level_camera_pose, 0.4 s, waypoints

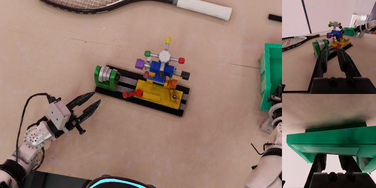R 385 896 272, 29 51 81, -94 0 34, 25. L -117 843 230, 79 -3 61, 61 -1 -79, 23. Camera 936, 0 96 28, 100 0 0
R596724318529551581406500534025 L471711308579497561561499421023

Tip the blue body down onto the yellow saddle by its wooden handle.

R597723317530552580406501534026
